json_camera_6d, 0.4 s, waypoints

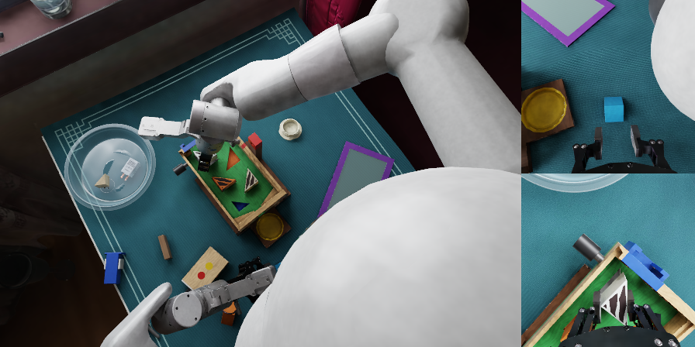R -137 -37 875, -23 22 95, 13 -96 25, 29. L 14 238 838, 66 -7 75, 37 90 -24, 35. Camera 916, 0 -26 -97
{"right": {"position": [-0.137, -0.037, 0.875], "rotation": [-0.965, -0.176, -0.193, 0.125, -0.960, 0.250], "gripper": 0.029}, "left": {"position": [0.014, 0.238, 0.838], "rotation": [0.658, -0.436, -0.613, 0.368, 0.897, -0.243], "gripper": 0.035}}

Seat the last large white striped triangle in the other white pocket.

{"right": {"position": [-0.137, -0.032, 0.881], "rotation": [-0.965, -0.175, -0.195, 0.123, -0.960, 0.251], "gripper": 0.018}, "left": {"position": [0.015, 0.238, 0.838], "rotation": [0.658, -0.436, -0.614, 0.368, 0.898, -0.242], "gripper": 0.034}}
